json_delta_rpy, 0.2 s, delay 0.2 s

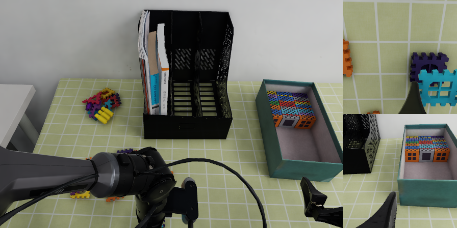R 169 -293 151, 93 2 -36, 1 -100 -5, 100. L 121 69 51, -4 4 -100, -100 0 4, 47. Camera -55 34 629, 65 -1 -76, 1 -100 1

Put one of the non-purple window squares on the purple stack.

{"left": {"position": {"x": -0.3, "y": 0.0, "z": 0.3}, "grip": 0.35}}
